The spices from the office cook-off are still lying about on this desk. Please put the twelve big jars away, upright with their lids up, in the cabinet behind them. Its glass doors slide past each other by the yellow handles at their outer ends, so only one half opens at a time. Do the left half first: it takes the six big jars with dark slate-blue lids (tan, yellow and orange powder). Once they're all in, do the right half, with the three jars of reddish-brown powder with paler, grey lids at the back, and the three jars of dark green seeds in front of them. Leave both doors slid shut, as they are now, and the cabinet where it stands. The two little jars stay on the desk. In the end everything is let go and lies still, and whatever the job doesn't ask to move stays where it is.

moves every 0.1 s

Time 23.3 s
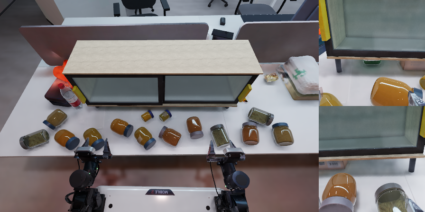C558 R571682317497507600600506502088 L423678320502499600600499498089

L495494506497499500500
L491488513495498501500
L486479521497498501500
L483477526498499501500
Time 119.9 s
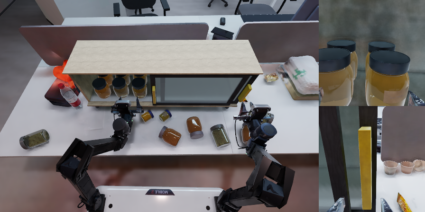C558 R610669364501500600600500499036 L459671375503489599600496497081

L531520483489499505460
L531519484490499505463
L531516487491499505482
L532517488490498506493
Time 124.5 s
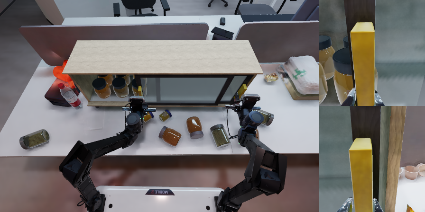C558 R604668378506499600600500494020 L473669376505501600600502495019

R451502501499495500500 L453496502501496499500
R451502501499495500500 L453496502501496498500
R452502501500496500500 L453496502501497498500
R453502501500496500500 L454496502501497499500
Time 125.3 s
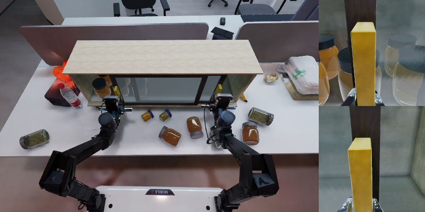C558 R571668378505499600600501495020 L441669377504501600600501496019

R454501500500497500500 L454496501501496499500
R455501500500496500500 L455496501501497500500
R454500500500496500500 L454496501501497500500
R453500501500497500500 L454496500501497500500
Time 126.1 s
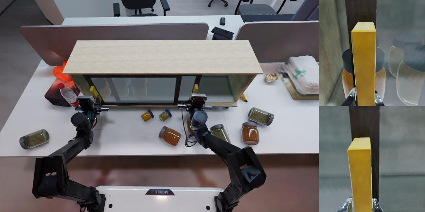C558 R544669379506499600600501494020 L413669377504501600600501496019

R453500500500496500500 L458496501
R452500500500496500500 L461496501
R453500500500496500500 L463496501
R453500500500496500500 L466496501
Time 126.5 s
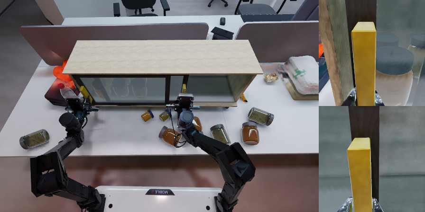C558 R527669379506499600600502494020 L398669377504501600600501496019

R453500500499496500500 L469496500
R457500499499496500500 L473496500
R461500499500496500500 L475496500
R465500499500497500500 L476496500
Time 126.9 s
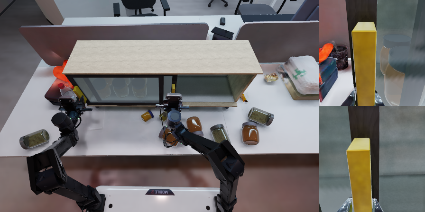C558 R515669379505500600600502495020 L392669377504501600600501496019

R477500495500497499500 L480496500
R488500491500496499500 L482496500501496500500
R497501483 L482496497501495500500
R501499475 L482496494501493500500
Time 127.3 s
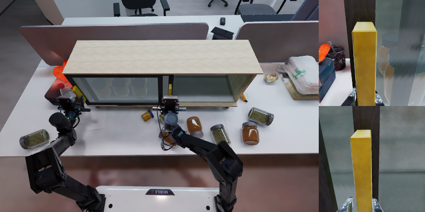C558 R511670375503501600600500497019 L391669377508501600600501492019

R502499468496496498540 L486497482501493500500
R501502465491494494540 L490497471501492500500
R499508472486493491540 L497495466502493500540
R498514479484492490535 L504494466502495501540
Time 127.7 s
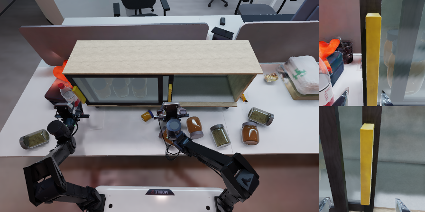C558 R512670364496512599600493505073 L390670366501502600600500499044

R498514487488494492522 L508493477502500501540
R497514488487493492508 L503494491502500501535
R497514487485492490500 L501497498501500500522
R497512485483491489500 L500496499501500500508
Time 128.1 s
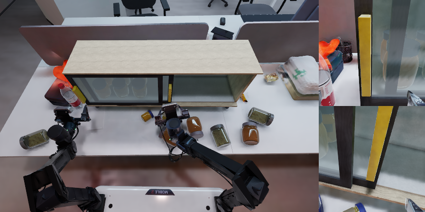C558 R511674359489530595597483516088 L391669363501501600600501499087

R498512485482491489500 L500496499
R499514485482491489500 L500496499
R500515485482491489500 L500497500
R500514485482490489500 L500497500
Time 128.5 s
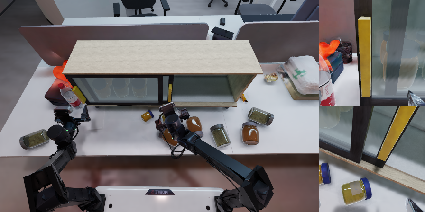C558 R511678354485552584592476532088 L391669362501501600600501499088

R500513484482490489500 L499498500
R501514483482490488500
R501516483482490488500
R502517483481490488500
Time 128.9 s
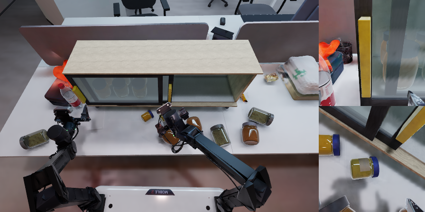C558 R510682349483571569584473548088 L391669362501501600600501499088

R502516482481489488500
R502515482481489488500
R503516481481489488500
R504516481482489488500
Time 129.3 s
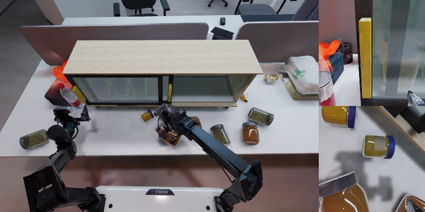C558 R511686343486586549573475564088 L391668362501500600600501499088

R504515480481489488500
R504514480482490489500
R505513481483491490500
R505510485487493492500
